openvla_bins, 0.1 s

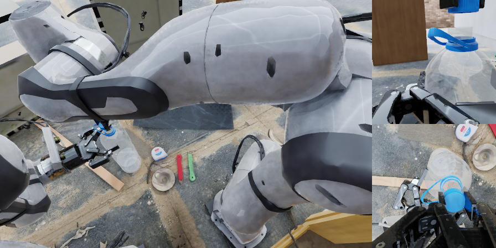R -256 -2 605, 0 54 84, 88 41 -26, 30. L -253 44 683, 85 -46 27, 53 71 -46, 83. Camera 858, 0 -55 -84

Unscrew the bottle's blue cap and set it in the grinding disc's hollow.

128 126 125 128 128 128 0 128 128 128 128 128 128 124
